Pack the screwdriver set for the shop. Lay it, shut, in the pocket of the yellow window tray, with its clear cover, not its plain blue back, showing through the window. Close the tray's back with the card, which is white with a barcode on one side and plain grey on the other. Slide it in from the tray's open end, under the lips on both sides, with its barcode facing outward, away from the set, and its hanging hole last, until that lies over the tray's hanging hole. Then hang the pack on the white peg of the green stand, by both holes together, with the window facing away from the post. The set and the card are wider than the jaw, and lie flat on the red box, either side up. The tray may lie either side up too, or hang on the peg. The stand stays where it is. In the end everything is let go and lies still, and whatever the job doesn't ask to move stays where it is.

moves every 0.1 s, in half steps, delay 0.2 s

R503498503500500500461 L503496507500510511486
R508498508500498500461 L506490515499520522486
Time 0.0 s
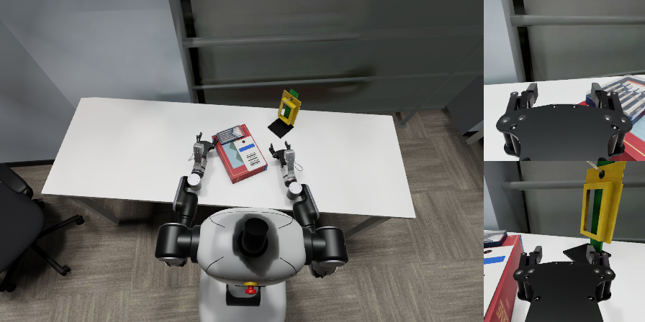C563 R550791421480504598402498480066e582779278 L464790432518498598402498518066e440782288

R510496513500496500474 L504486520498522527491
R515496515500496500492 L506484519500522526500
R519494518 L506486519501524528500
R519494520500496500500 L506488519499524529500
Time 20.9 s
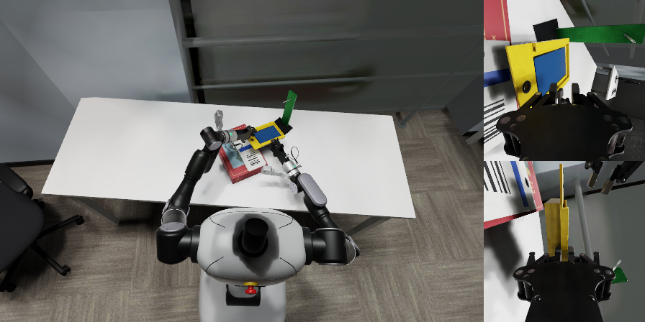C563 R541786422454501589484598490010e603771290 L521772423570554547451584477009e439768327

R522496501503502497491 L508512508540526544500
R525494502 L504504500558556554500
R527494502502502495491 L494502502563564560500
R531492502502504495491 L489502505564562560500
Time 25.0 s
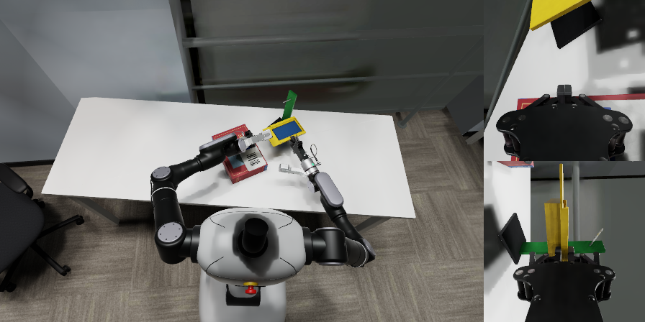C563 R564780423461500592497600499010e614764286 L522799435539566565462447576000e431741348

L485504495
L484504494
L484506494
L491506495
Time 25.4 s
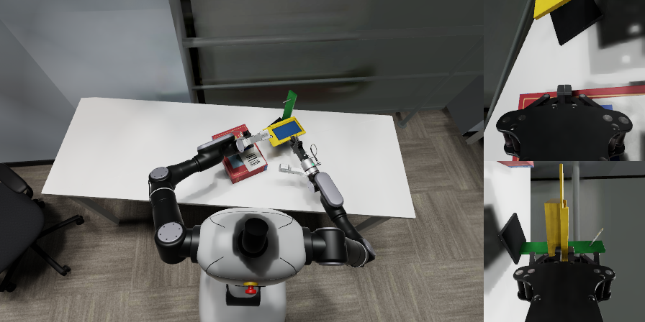C563 R564780423461500592497600499010e614764286 L519799434539565565462447576000e429741347

L497506497
L498504496
L498504496
L498504496
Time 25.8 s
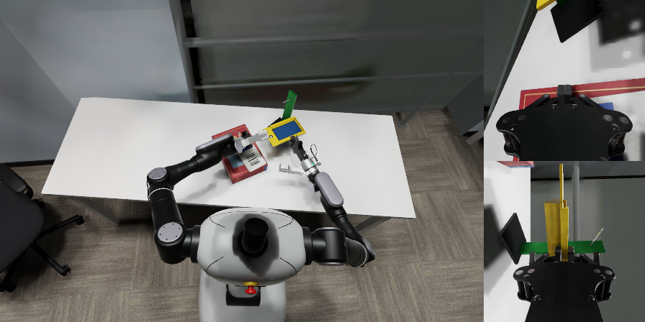C563 R564780423461500592497600499010e614764286 L518799434539565565462447576000e428741346

L498504496
L498504496
L498504496
L499504498
L499504498
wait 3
L497502482
L491502465
L483504455
L473504453
L464504457
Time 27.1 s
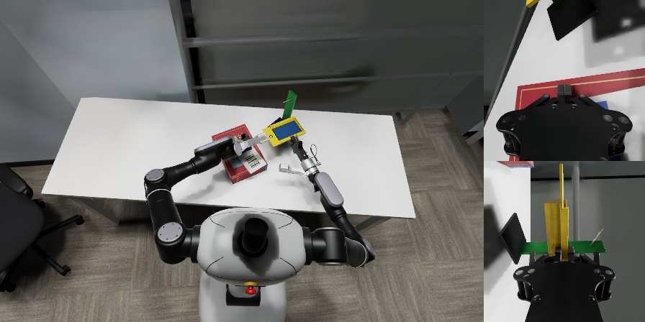C563 R564780423461500592497600499010e614764286 L517799430539565565463447576000e425741345

L458502463
L452504468
L450504474
L466504486
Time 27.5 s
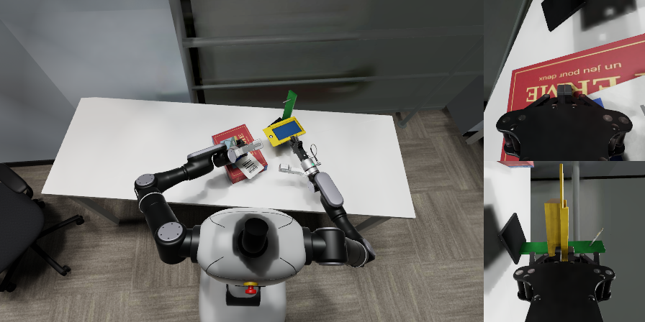C563 R564780423461500592497600499010e614764286 L511799421540565565463447576000e417742340

L469504489
L469502487
L467504488
L476504490
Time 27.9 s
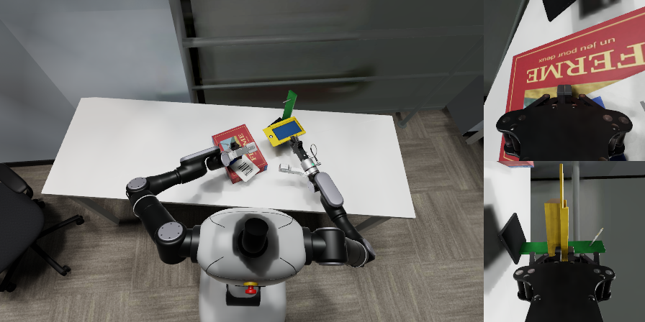C563 R564780423461500592497600499010e614764286 L504799418539565565463447576000e410741336

L480504493
L482504493
L482504493
L482504493
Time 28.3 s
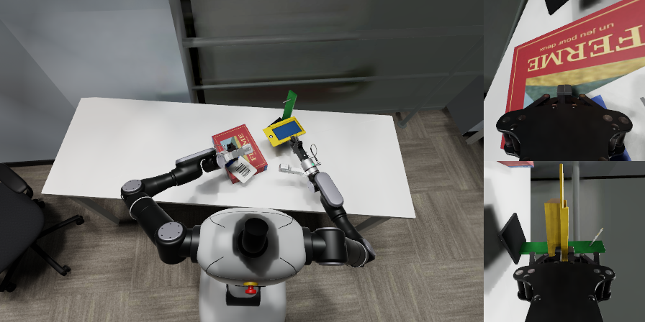C563 R564780423461500592497600499010e614764286 L500799416539565565463447576000e407740333

L482504494
L482504494
L488504497
L493504499
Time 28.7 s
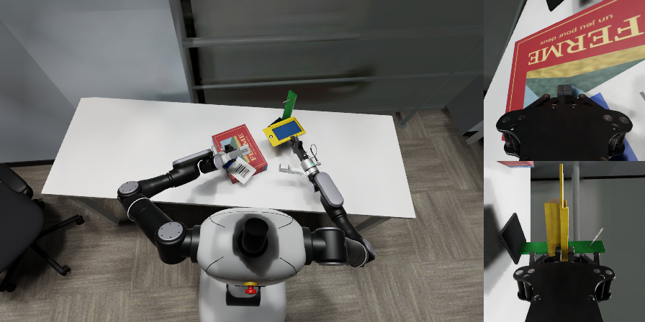C563 R564780423461500592497600499010e614764286 L497799415539565565463447576000e405739332

L496504500
L496502500
L497502499
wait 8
L498482501511510500500
L498464501522520500500
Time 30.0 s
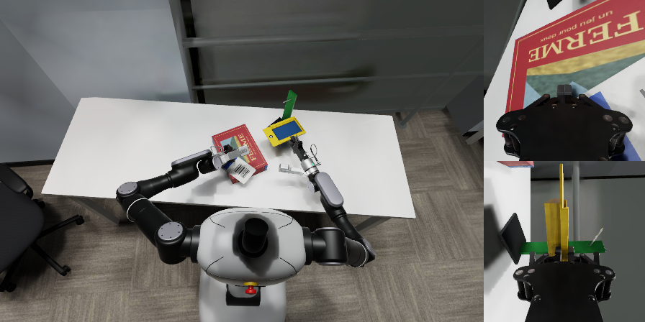C563 R564780423461500592497600499010e614764286 L497799414539565565463447576000e403738330

L487458495528524499526
L480454493533524497526
L463472483532524497520
L454482478531526496500
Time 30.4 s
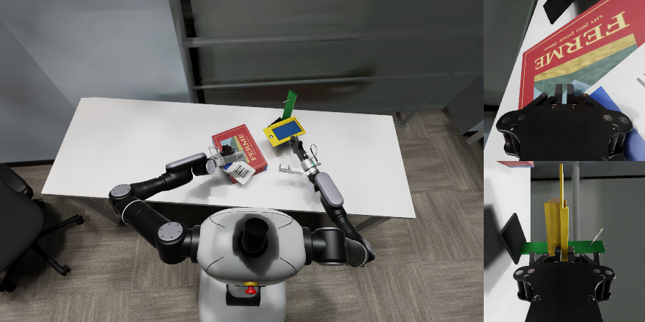C563 R564780423461500592497600499010e614764286 L495795412549556567473437573013e398735326

L449488476531524496500
L447488477532522497500
L449490476530524498500
L449490478530524498500
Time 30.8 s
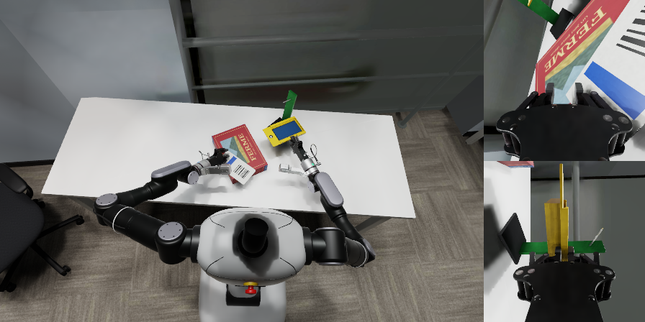C563 R564780423461500592497600499010e614764286 L487792406563540566485422561025e390731316

L448490479532524497500
L451490477532524497500
L454494478530524498500
L459494480529524496500
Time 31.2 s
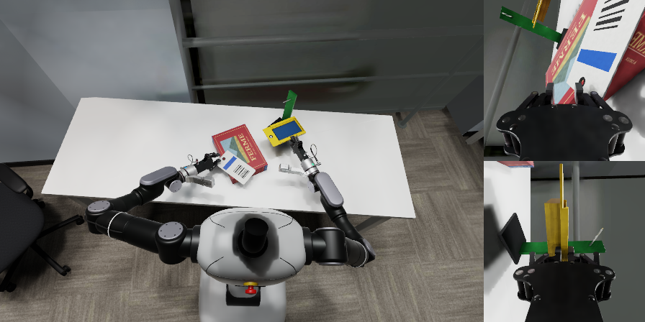C563 R564780423461500592497600499010e614764286 L477791400576525560494411545025e386728309

L471504488529524496500
L485514495529526496500
L500518500527524497500
L505518507524520496500
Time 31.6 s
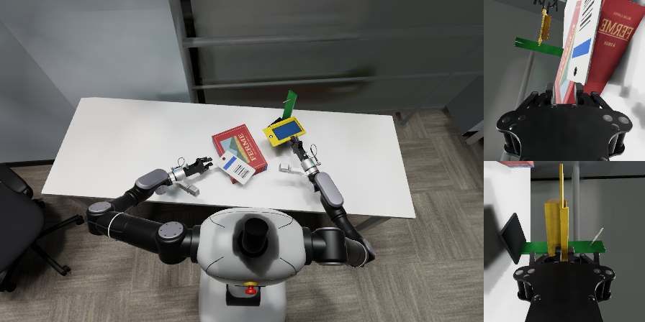C563 R564780423461500592497600499010e614764286 L470793395587513548499403526025e387730309

L509514505520518496500e530540529
L509504505510510498500e516526513
L508498508507506497500
L507498506511508495500
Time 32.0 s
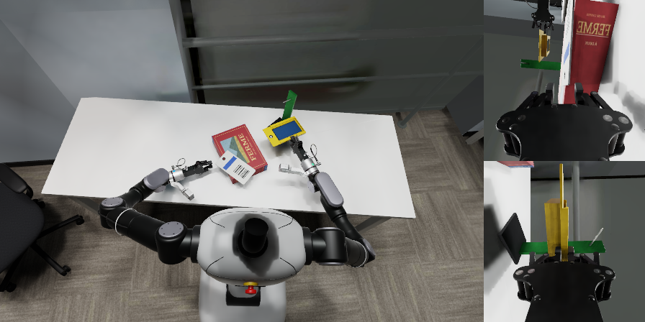C563 R564780423461500592497600499010e614764286 L469798395593506537502401512025e392737316

L509502505513510495500
L509504505512512497500
L509504505512512497500
L508498508509506496500
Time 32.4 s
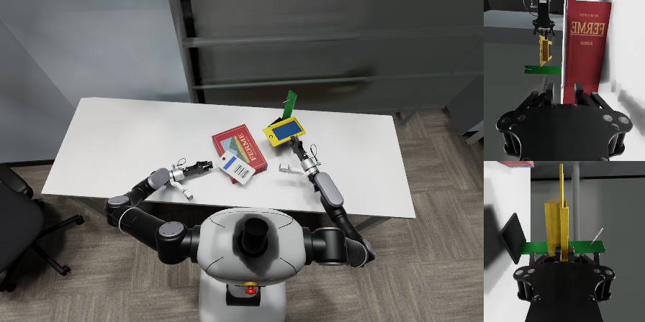C563 R564780423461500592497600499010e614764286 L470800395595502532501400505025e396741318

L506492508
L504488505
L504488505
L506490504
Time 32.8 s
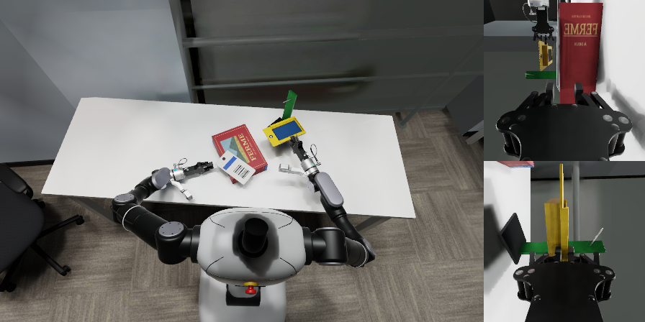C563 R564780423461500592497600499010e614764286 L470802395596501529501400501025e399743321

L506490504
L503490503
L501492502
L501496502
hold
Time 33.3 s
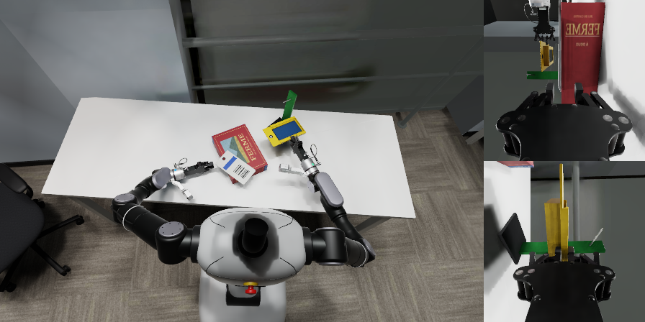C563 R564780423461500592497600499010e614764286 L471801395596500529500400500025e399743321

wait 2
L514498503500500500493
L531498506500500500493
L540494507500500500495
L540494507
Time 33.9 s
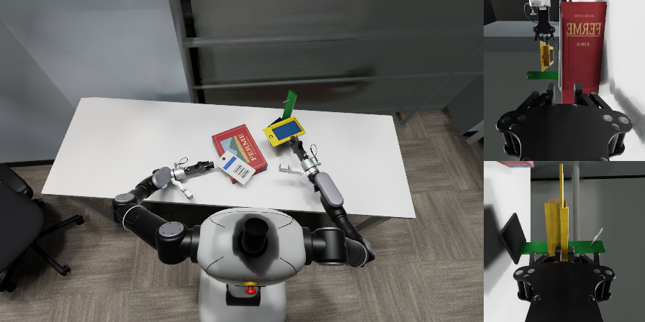C563 R564780423461500592497600499010e614764286 L472801396596500529500400500022e399743321

L524496505500500500481
L512498502500500500481
L503500501500500500491
hold
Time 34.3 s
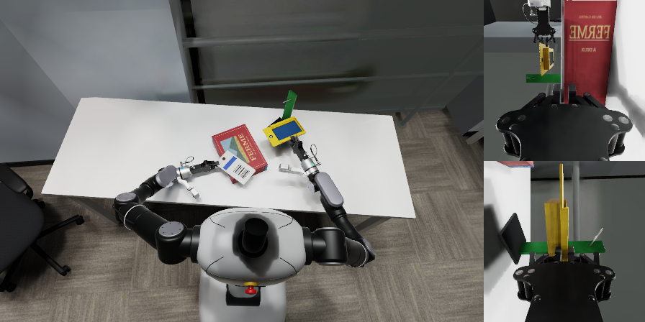C563 R564780423461500592497600499010e614764286 L479800397596500528500400500006e400744322

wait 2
R497502497500504500491 L500480500500498500498
R493504494500506500491 L501456502
R485506491500508500491 L505434507501482502498
R485508489500510500491 L509426511502466504498
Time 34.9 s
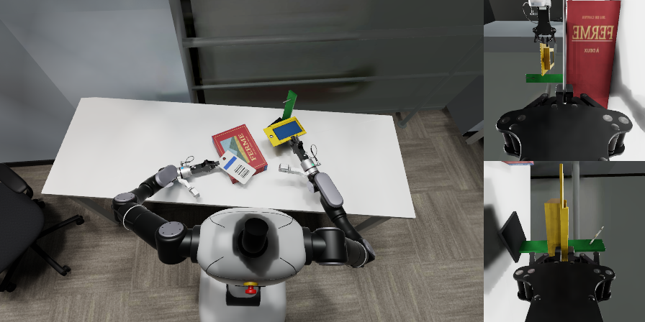C563 R564780423462500593498600499010e613765286 L479798397596501529501400501003e398742321

R481508486500510500491 L512432503502464504498
R481508486500510500491 L513444501502464504498
R479510485498510501491 L516452502500462504498e476484454
R479510485498510501491 L518458501500464504498e485492465
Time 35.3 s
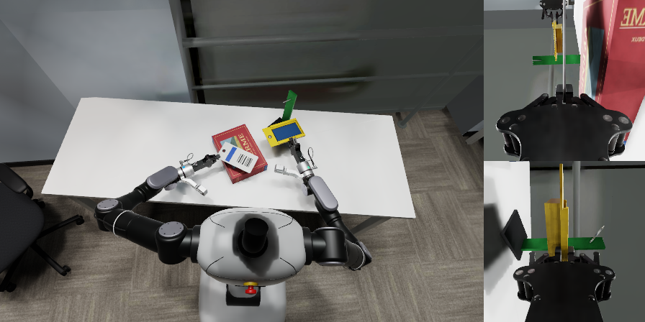C563 R562781421470500595498600500010e610767284 L480785400586504551505400500003e390735312

R480508484501512502491 L519464503500464504498
R481508486501512502491 L521470504499466503498
R485506491 L519480498500480500498
R488502492500504500491 L519488498500482500498
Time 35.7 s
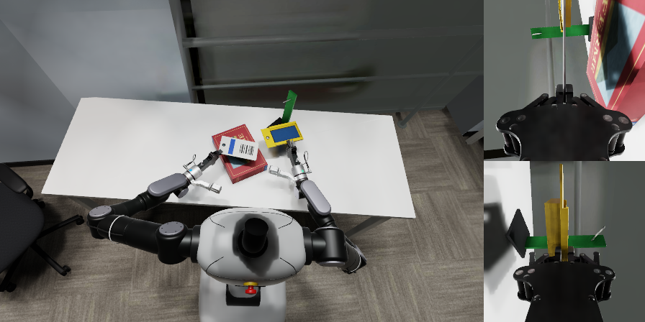C563 R560783419479500598497600500010e607769281 L483777403568507573510400501003e387733306

R491502493500506500491 L514490507501476502498
R486504493500506500491 L522488501501480502498
R491504495 L515492500500490500498
R491502495 L515494500500490500498
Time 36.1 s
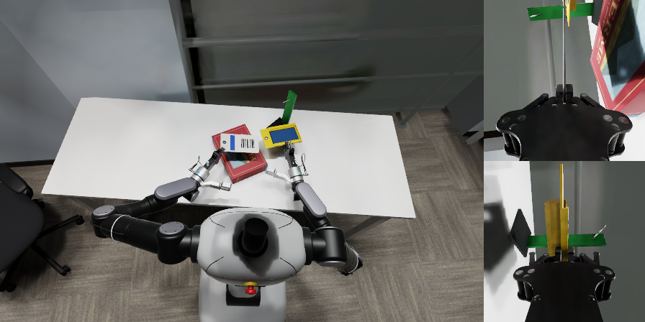C563 R558784417483500599497600500010e604771280 L485775404554508584511401502003e389736308

R491502495500502500491 L510496504499484503498
R491502495 L520492502500484500498
R491502495498504501491 L519494503501484502498
R495500498 L515498500500490500498
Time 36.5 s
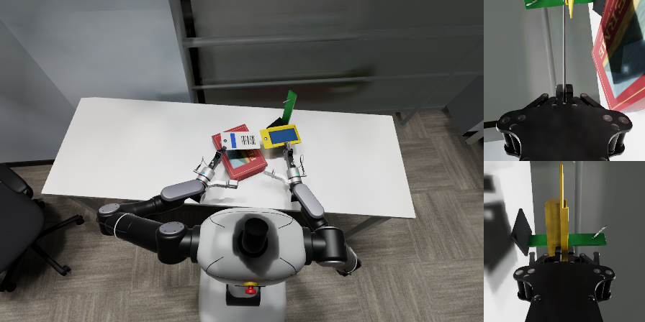C563 R557784416485500599497600500010e603772280 L487773405544508589513401503003e391740311

R493498499 L511498495
R496500500 L503500497
R497500499
hold
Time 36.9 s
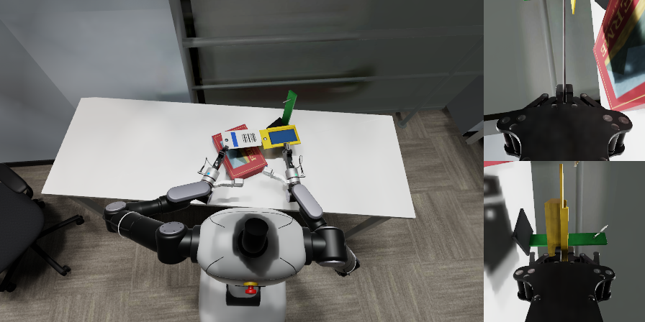C563 R557785416487500599497600499010e602772279 L489773406539509592513401504003e394743313

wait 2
L514510503
L525522507499502498498
L534532507
L534534507499502498498
L523522503
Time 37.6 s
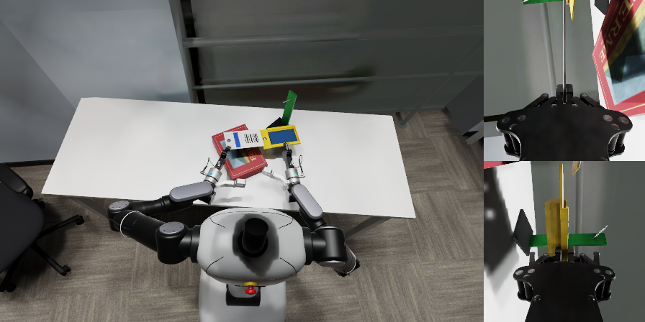C563 R556785416487500599497600499010e602772279 L492776406539508592512401504003e396745315

L519512505
L522508506
L517506504
L515504505499500498498
